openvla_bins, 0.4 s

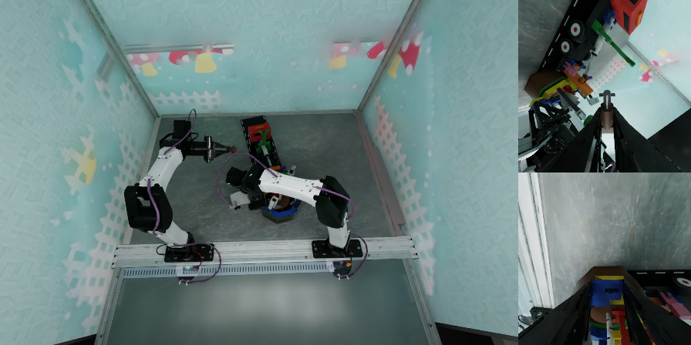R -16 127 904, 0 46 89, -25 -86 44, 38. L -128 -94 884, 91 -2 40, 9 -97 -24, 14. Camera 953, -1 -48 -88

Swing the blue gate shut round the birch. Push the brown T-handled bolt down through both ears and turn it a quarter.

128 128 128 128 128 128 0 128 129 128 128 128 128 0
